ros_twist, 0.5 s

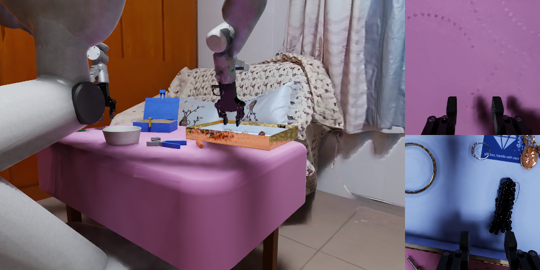R 316 -342 75, 42 -1 -91, -13 -99 -5, 34. L 402 214 61, -16 -22 -96, -27 95 -17, 33. Camera -518 -566 180, 92 35 -17, 36 -93 -1

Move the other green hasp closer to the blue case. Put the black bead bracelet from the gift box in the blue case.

right_twist: {linear: {x: 0.029, y: -0.033, z: -0.020}, angular: {x: -0.08, y: 0.10, z: -0.42}}
right_gripper: {position: 0.034}
left_twist: {linear: {x: -0.030, y: 0.073, z: -0.018}, angular: {x: 0.15, y: -0.17, z: -0.67}}
left_gripper: {position: 0.034}
